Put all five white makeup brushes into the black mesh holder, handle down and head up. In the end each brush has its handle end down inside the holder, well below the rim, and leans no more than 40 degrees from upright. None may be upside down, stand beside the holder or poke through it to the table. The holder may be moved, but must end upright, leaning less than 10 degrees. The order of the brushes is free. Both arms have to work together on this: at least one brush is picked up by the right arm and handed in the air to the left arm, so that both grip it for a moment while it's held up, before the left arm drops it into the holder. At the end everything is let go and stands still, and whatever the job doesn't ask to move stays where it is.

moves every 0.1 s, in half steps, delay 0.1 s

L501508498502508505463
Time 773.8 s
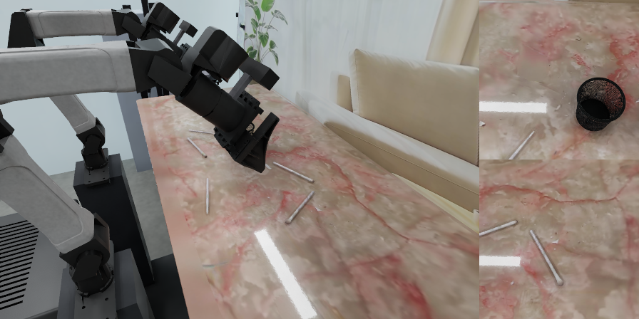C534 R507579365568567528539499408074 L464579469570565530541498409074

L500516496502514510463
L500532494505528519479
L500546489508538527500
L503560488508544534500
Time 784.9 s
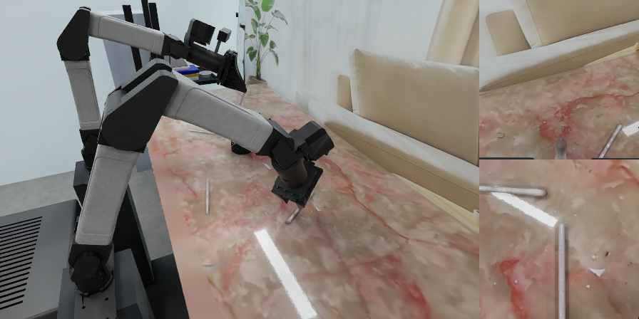C534 R535624382536579549579501439037 L506579464594534489492491401005

L512478514495482487494
L508482512496486490494
L507490509498486490494
L505494509498486490494
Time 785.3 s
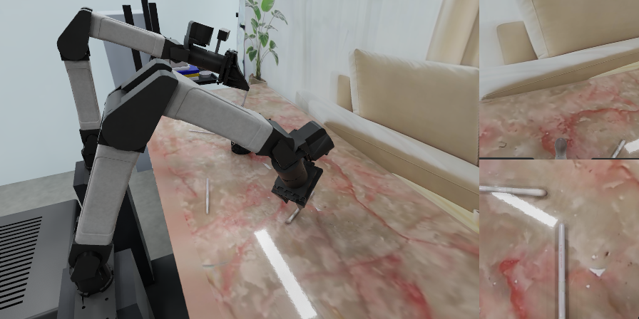C534 R535624382536579549579501439037 L508578464596528493496488401005

L503494508498488490494
L501490509499490493494
L500482511500490494494
L502478512502492494494
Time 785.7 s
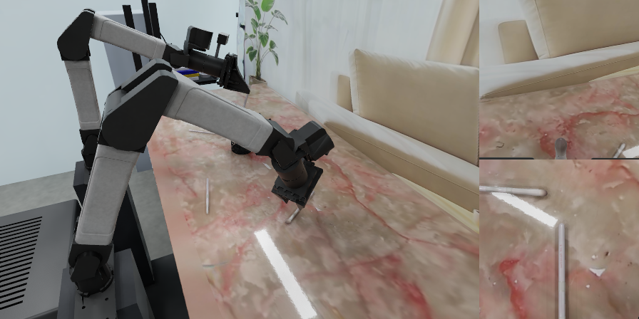C534 R535624382536579549579501439037 L508580464596526493497485401005

L502476512503492493494
L502476512503492493494
L501478509502494494494
L498484506502496496494
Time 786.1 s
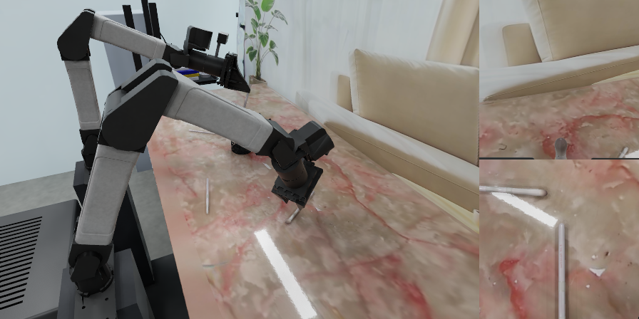C534 R535624382536579549579501439037 L509579465597525495499486401005

L499484502
L497484501
L498484499
L498484499
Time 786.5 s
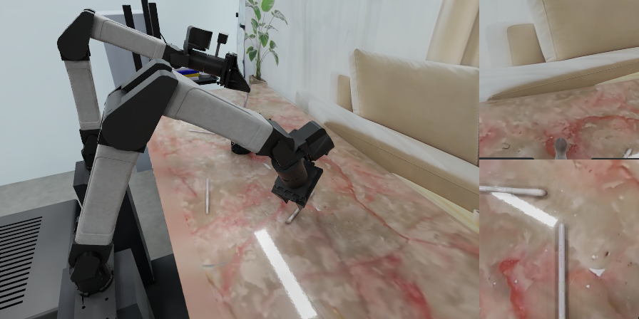C534 R535624382536579549579501439037 L509579466597525497501486401005

L498484499
L498484499
L498486499
L498488499
L500492500
hold
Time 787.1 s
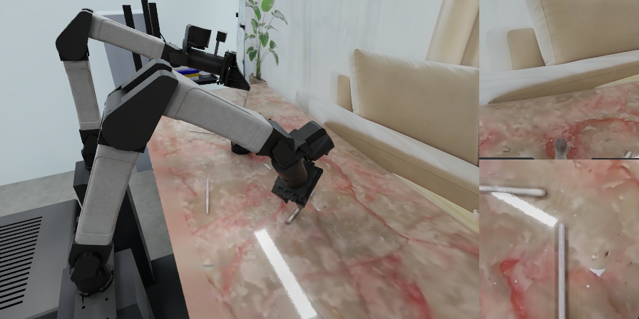C534 R535624382536579549579501439037 L508578466597524497500486401005

hold
hold
R507512505 L502518501
R511526509 L503538499
R512542512 L500572496
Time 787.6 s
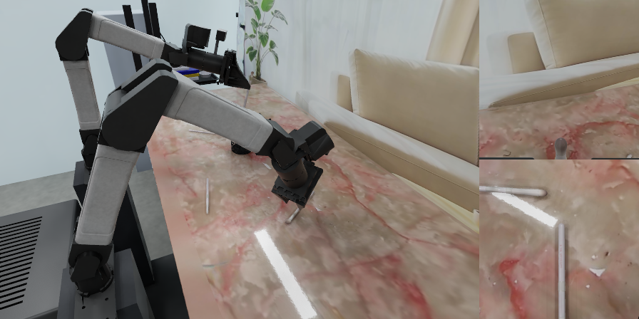C534 R535624382537579549579500439037 L509576466598521497500488401005

R507558509 L497606492496500509494
R500554506 L497616492495500511494
R490546504 L501616492494500515494
R486542503 L501614492493500517494
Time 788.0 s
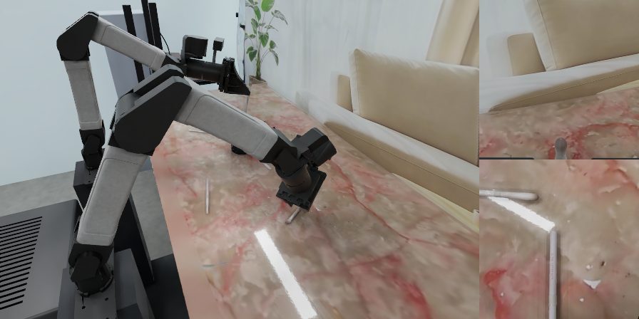C534 R538629383539578549579499439037 L509583465598517498500489401005

R484538502498502506500 L500590494494500515494
R478542500497502507500 L500580494495500513494
R475544498496500509500 L500574494495500511494
R473544497495500511500 L500578494495500511494
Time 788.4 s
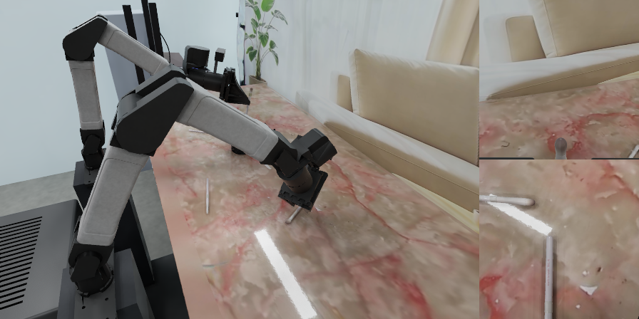C534 R540629383540577550579498439037 L509590465598518498500489401005

R475544498496500509500 L499582493494500515494
R475542498496500509500 L499578493494500515494
R475540498496500509500 L499572493495500513494
R475540498496500509500 L499568493495500511494
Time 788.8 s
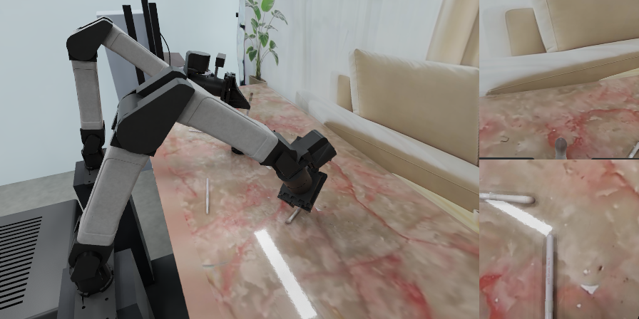C534 R540629383540577550579498439037 L509594465598519498500488401005

R475540498496500509500 L497570492495500513494
R479534498496502509500 L497570492495500513494
R488520497498502506500 L496564494495502513494
R494510498 L498558495495502513494
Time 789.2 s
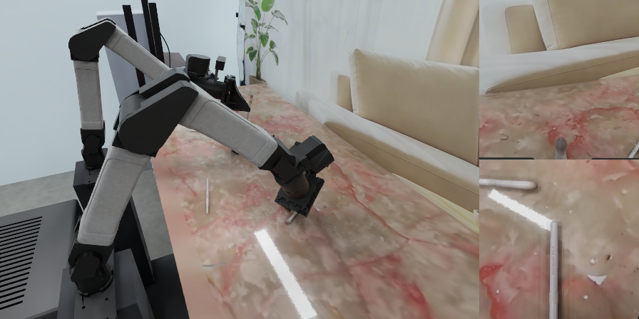C534 R538633383538578549579500439037 L509596465598518498500489401005

R494512500 L498554495495502513494
R494510500 L498554495497500512494
R494512498 L497554497497500512494
R494512498 L495546496496500509494
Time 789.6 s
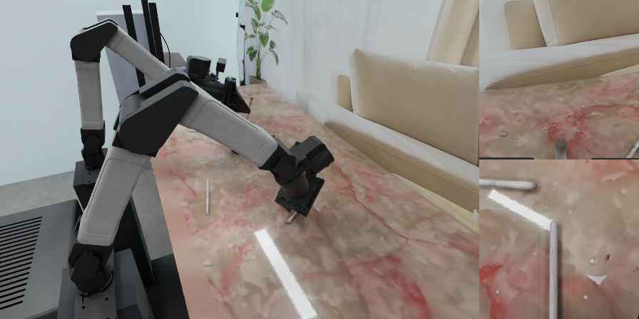C534 R538633383538578549579500439037 L509598465598520498501488401005

R494512498 L498526495498500506494
R494510498 L502508496
R494512498 L501498498
R494512498
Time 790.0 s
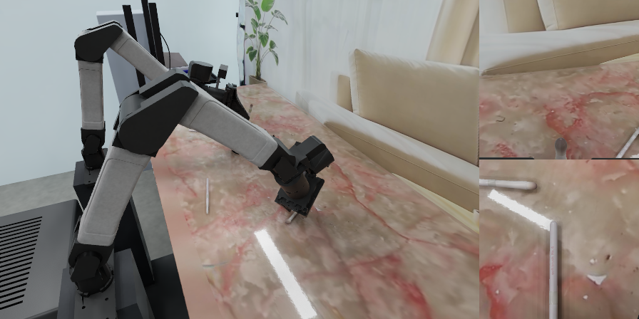C534 R538633383538578549579500439037 L508603464597524497501486401005

R494512500
R494512500
R494512498498500504463 L501498503500500500525
R494510498498500504463 L500498500500500500525
R492512499498500504478 L500498500500500500521
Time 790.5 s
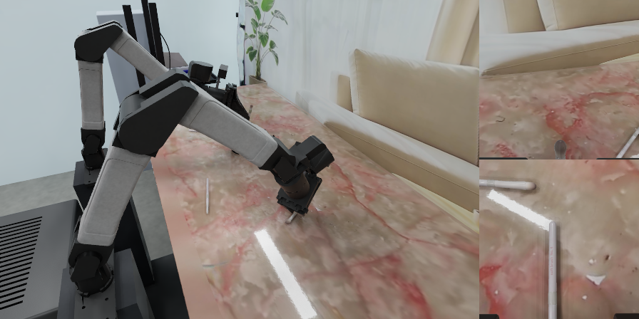C534 R538633383538578549579500439014 L508603464597524497501487401020

R494510500498500504496
R494510498
R494510498
R494510498
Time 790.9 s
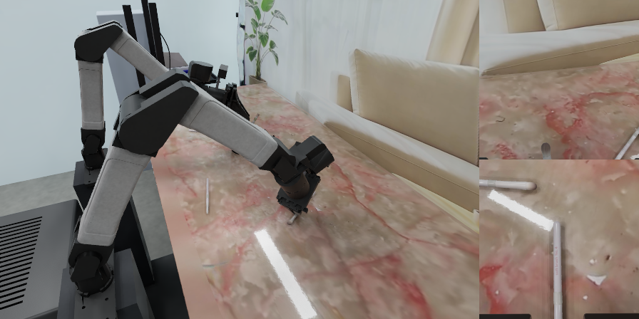C534 R538633383538578549579500439005 L508603464597524497501487401030

R494510498
R494510498 L481482503
R494510498 L464468504501502503500
R493486501500502504496 L443454511502506516500
R490462504503504508496 L433432520504512521500
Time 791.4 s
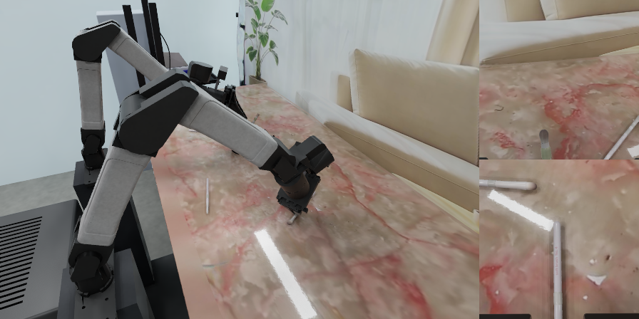C534 R538633383538578549579500439005 L505606463595531497502484401030

R488436512510512517496 L440420535509516521500
R493412523519520523496 L455408544513522514500
R502398536527524522496 L464420550516524513500
R517386548535526519496 L466440555517526516500
